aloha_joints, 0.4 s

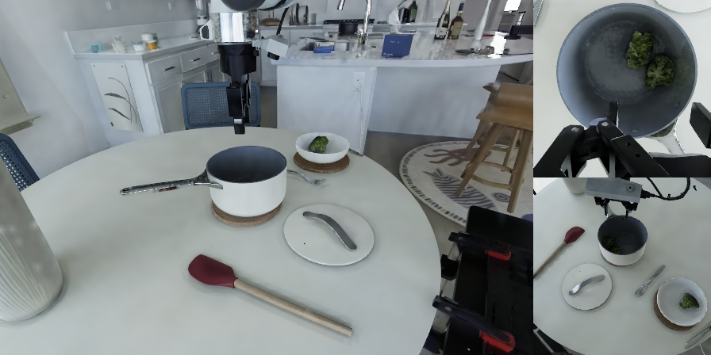R joints 0 25 3 -95 -1 120 -27, 667 36 225, -2 1 -100, -50 86 2, 68. Camera 281 493 445, 50 -70 -51, -82 -57 -2
[0.000, 0.440, 0.059, -1.654, -0.020, 2.090, -0.473, 0.77]

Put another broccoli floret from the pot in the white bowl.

[-0.001, 0.488, 0.057, -1.593, -0.038, 2.085, -0.466, 0.77]
